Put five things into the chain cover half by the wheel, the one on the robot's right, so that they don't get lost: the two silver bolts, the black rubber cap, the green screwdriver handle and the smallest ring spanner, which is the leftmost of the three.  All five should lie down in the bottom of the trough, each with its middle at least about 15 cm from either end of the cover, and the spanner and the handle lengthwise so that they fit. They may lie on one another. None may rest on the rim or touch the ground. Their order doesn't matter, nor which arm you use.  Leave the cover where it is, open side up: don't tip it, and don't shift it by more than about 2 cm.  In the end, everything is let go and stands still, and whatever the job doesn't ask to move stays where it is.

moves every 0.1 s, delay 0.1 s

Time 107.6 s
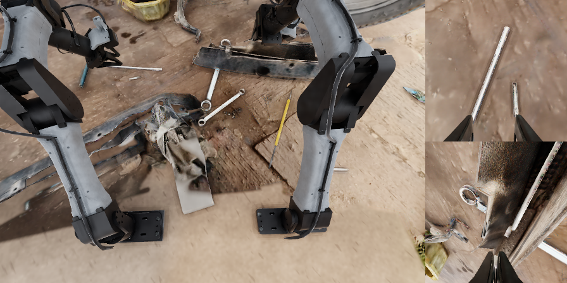C571 R537611383471586543509547412005 L419625371552579532530519406033

R508520511496510502496 L503540484488502498500
R507521510496507501496 L504536485490501498500
R507518510497505501496 L505526486492501498500
R507520507497505501496 L503517490495501499500
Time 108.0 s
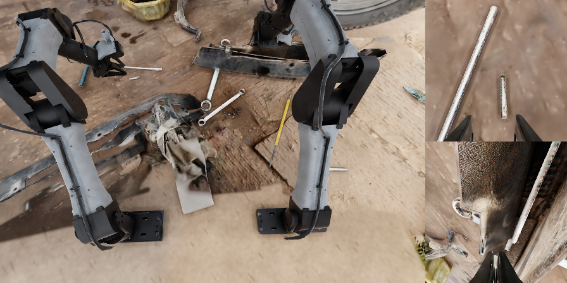C571 R537619385471587540502543410005 L419636369553580526530511405033

R507517503496504501496 L501504494
R506513504497504501496 L502502494497501500500
R505510504498503501496 L503500492496501499500
R504509502498503501496 L502499492496501499500
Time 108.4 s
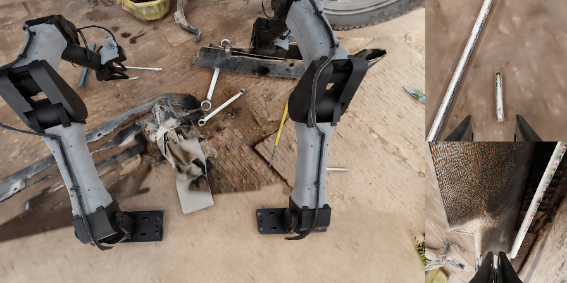C571 R538625387472588538501540408005 L419639369553581526530511405033

R504506501498503501496 L502499492496501499500
R504506502498504501496 L502499492496501499500
R504506502498504501496 L503500492496501499500
R505507503498504501496 L502502493497501499500
